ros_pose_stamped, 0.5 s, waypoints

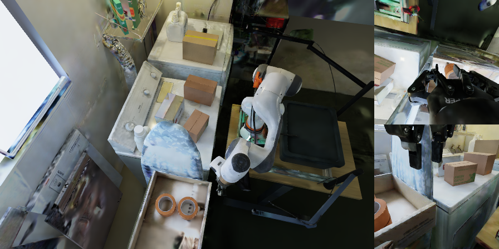R 192 539 225, 11 1 -99, -21 98 -1, 52. Camera 277 834 1257, 13 -50 -85, -97 -24 -1
pose: {position: {x: 0.1922, y: 0.5390, z: 0.2248}, orientation: {x: -0.104, y: 0.993, z: 0.000, w: 0.057}}
gripper: {position: 0.0520}

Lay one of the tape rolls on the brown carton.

pose: {position: {x: 0.2818, y: 0.6790, z: 0.1798}, orientation: {x: -0.229, y: 0.973, z: 0.004, w: 0.014}}
gripper: {position: 0.0519}
